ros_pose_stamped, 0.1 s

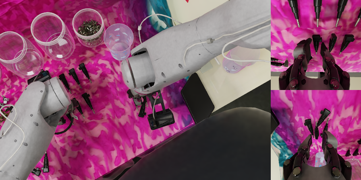R 342 -90 52, -7 2 -100, 19 98 0, 26. L 417 142 18, 1 0 -100, 0 -100 0, 21. Camera 195 22 1050, 17 -10 -98, -49 -87 0
right_pose: {position: {x: 0.3421, y: -0.0904, z: 0.0519}, orientation: {x: -0.097, y: -0.995, z: -0.005, w: 0.038}}
right_gripper: {position: 0.0262}
left_pose: {position: {x: 0.4174, y: 0.1421, z: 0.0181}, orientation: {x: -1.000, y: 0.000, z: -0.003, w: 0.002}}
left_gripper: {position: 0.0208}

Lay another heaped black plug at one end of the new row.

right_pose: {position: {x: 0.3421, y: -0.0916, z: 0.0320}, orientation: {x: -0.095, y: -0.995, z: -0.005, w: 0.041}}
right_gripper: {position: 0.0272}
left_pose: {position: {x: 0.4152, y: 0.1398, z: 0.0164}, orientation: {x: -1.000, y: 0.001, z: 0.001, w: 0.003}}
left_gripper: {position: 0.0284}
